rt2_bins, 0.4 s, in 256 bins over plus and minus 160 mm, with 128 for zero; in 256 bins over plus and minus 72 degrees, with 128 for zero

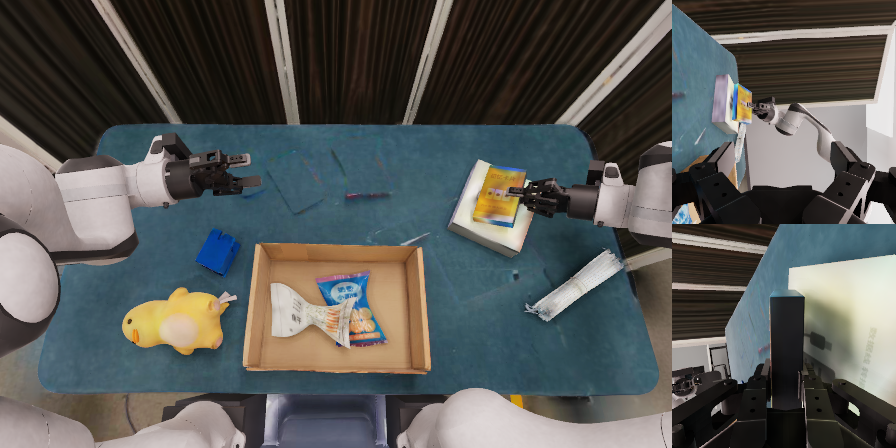R 521 -445 106, 33 82 -46, -18 -43 -89, 20. L 497 138 251, 15 -99 2, -6 1 100, 85. Camera 150 -27 874, 36 0 -93, 1 -100 0

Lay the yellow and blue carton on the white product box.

0 128 128 121 128 128 128 121 128 128 128 128 128 128 0
